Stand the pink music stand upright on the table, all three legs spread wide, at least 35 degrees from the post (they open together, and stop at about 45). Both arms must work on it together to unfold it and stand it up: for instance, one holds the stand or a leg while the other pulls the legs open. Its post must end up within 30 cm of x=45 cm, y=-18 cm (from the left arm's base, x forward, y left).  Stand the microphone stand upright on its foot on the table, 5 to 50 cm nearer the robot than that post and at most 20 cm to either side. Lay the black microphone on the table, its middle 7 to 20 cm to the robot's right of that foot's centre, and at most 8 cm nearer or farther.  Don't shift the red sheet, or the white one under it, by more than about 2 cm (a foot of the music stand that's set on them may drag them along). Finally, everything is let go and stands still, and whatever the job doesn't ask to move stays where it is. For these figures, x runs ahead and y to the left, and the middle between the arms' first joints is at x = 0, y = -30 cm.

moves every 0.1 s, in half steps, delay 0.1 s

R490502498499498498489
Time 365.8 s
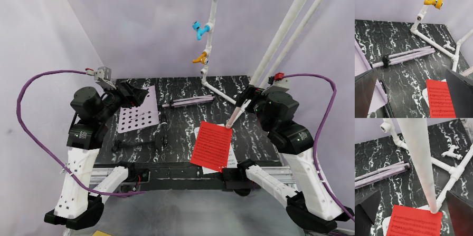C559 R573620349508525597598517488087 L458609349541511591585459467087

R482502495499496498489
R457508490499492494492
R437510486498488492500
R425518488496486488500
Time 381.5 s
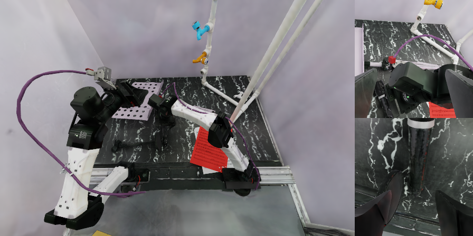C559 R475690347481596519597516516058 L458609349541511591585459467087

R512540525503512487500
R512540525503510487500
R513536522504510489500
R512524519503508492500
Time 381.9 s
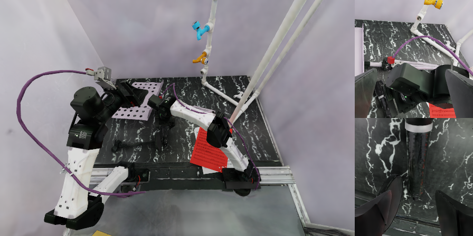C559 R475693348484597519598514514058 L458609349541511591585459467087

R508506516503506496500
R505498511
R503496505
R502498504
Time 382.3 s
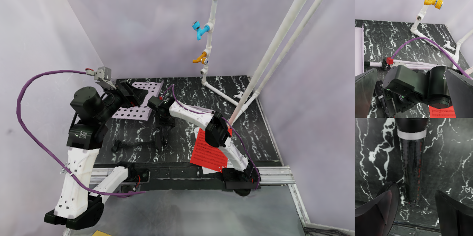C559 R476696349487597521599511512058 L458609349541511591585459467087

hold
hold
hold
hold
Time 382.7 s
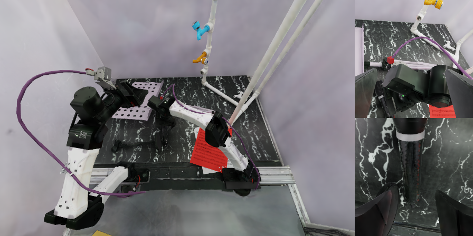C559 R476695350487597521599511511058 L458609349541511591585459467087

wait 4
R497508499
R496516502
R491538504
R487556509
R486574512
R486584512
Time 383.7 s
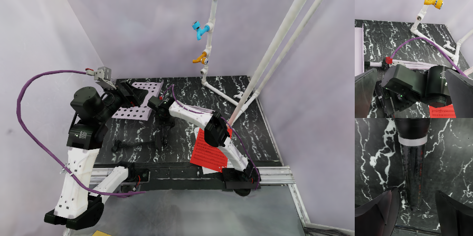C559 R475698350486597522599512511058 L458609349541511591585459467087

R489574510
R489558510
R495536507
R497522504
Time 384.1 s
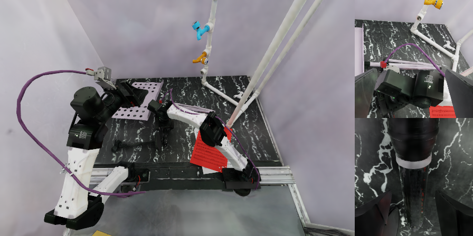C559 R473707352487597521599511511058 L458609349541511591585459467087

R500518500498498501460
R504520498497498499460
R503520496497498499460
R504520496497498499471
